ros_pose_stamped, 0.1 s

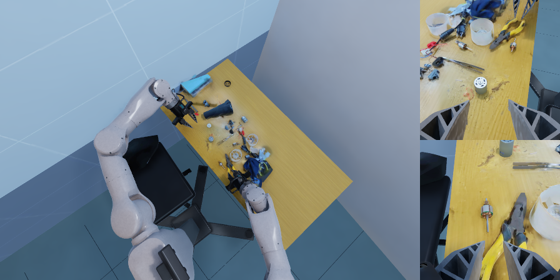R 419 133 60, 3 70 -72, 100 -4 1, 16. L 401 434 157, 24 -67 -71, -94 -34 0, 35. Camera 259 83 1136, 16 23 -96, 81 -59 -1
right_pose: {position: {x: 0.4187, y: 0.1330, z: 0.0601}, orientation: {x: -0.667, y: -0.642, z: -0.274, w: 0.259}}
right_gripper: {position: 0.0158}
left_pose: {position: {x: 0.4005, y: 0.4342, z: 0.1575}, orientation: {x: 0.755, y: -0.532, z: 0.313, w: 0.221}}
left_gripper: {position: 0.0351}

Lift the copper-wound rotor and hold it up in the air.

right_pose: {position: {x: 0.4149, y: 0.1451, z: 0.0505}, orientation: {x: -0.663, y: -0.648, z: -0.268, w: 0.261}}
right_gripper: {position: 0.0148}
left_pose: {position: {x: 0.4005, y: 0.4345, z: 0.1572}, orientation: {x: 0.755, y: -0.532, z: 0.313, w: 0.222}}
left_gripper: {position: 0.0341}
